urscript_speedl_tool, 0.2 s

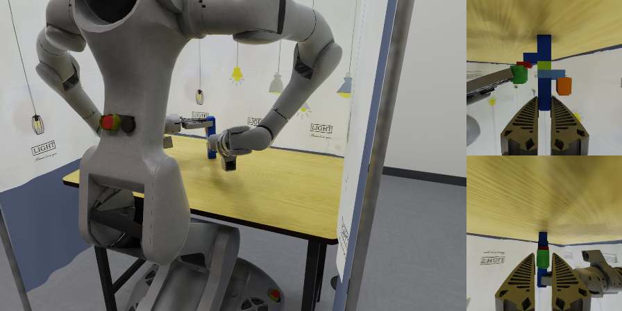R -70 440 1202, -26 35 90, -96 1 -29, 44. L -102 373 1279, 97 1 25, -25 0 97, 32. Camera 529, 0 38 93, 100 0 0

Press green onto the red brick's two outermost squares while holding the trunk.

speedl(in_tool([-0.060, 0.002, -0.028, -0.02, 0.68, 0.02]), a=5) # right
rq_move(156) # right
speedl(in_tool([0.000, 0.000, 0.000, 0.00, 0.00, 0.00]), a=5) # left
rq_move(255) # left
